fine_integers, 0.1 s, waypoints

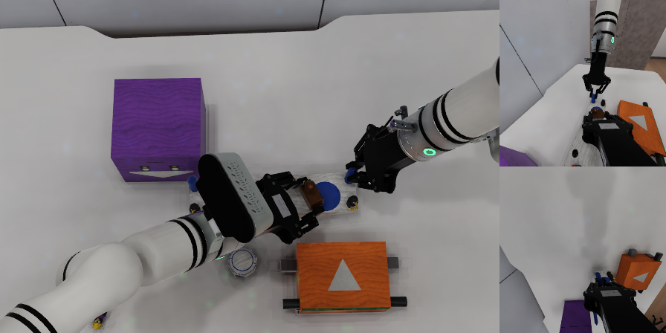R 423 -84 77, 1 42 -91, -100 3 1, 13. L 391 -14 79, 36 -71 -61, -92 -40 -8, 40. Camera 162 78 931, 31 -2 -95, -8 -100 0
42294,-8393,7714,-19509,20142,4323,1291,39130,-1374,7892,20563,-14078,10713,4044

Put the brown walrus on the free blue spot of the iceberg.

42264,-8448,7741,-19475,20136,4345,0,39453,-2456,7195,20410,-12785,11134,0
